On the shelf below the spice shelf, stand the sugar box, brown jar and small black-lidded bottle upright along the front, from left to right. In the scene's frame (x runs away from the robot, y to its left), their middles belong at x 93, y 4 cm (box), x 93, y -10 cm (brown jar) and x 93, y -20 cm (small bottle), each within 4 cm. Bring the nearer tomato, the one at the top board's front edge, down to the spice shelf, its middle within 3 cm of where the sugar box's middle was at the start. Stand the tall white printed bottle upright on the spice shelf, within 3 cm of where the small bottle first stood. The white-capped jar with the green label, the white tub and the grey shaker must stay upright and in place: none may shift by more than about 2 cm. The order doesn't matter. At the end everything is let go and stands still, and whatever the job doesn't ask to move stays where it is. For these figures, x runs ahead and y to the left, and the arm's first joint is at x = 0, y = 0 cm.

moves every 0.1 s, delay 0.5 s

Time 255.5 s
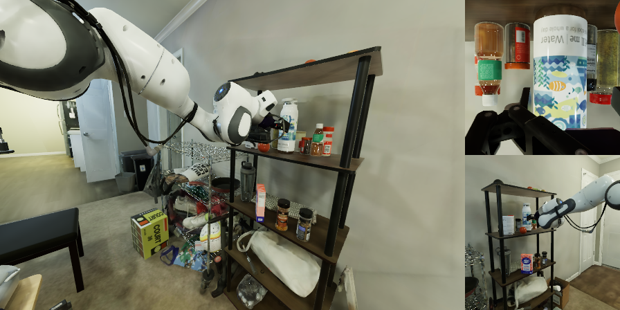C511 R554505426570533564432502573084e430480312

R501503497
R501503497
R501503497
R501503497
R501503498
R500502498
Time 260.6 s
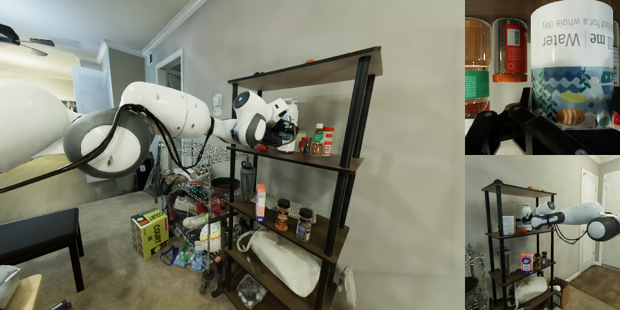C511 R569509439569534564432500574083e442511323

hold
hold
hold
hold
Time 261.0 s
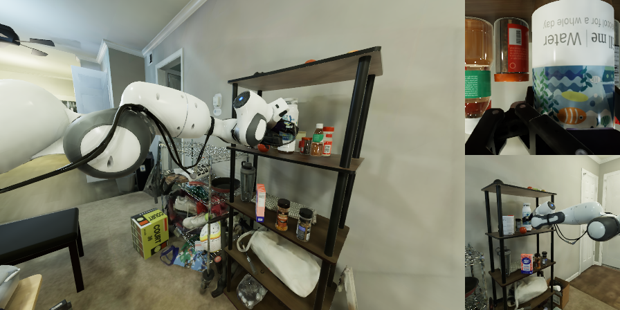C511 R569509439569534564432500574076e442511323

R500491498
R500482496
R499476491
R497471488
R496476490
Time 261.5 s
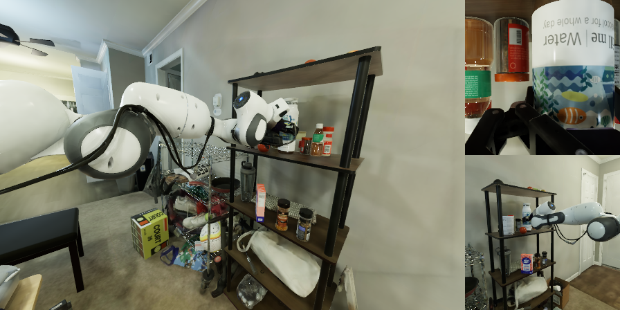C511 R569509438570533564433500574076e443512323

R494482493
R493489496
R492494498
R493495499
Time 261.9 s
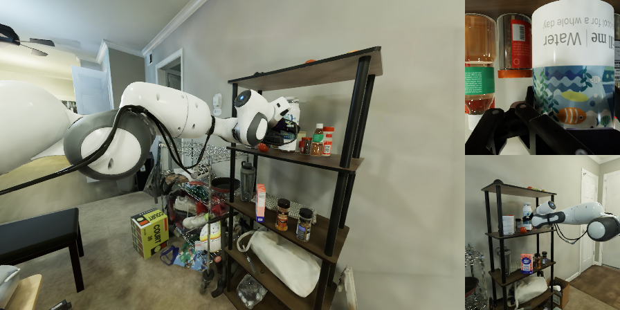C511 R570506437570532564433499574076e443511323

R493494498
R493493498
R493492498
R493492498
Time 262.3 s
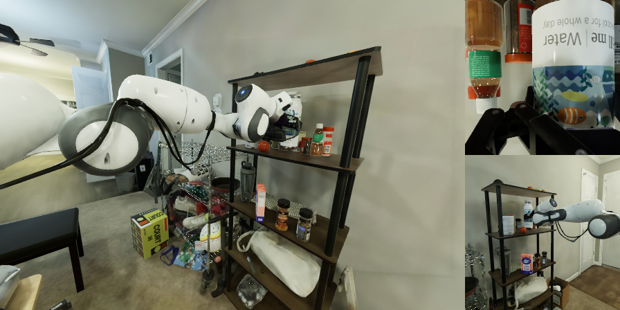C511 R570503436570532564433499574076e443509322

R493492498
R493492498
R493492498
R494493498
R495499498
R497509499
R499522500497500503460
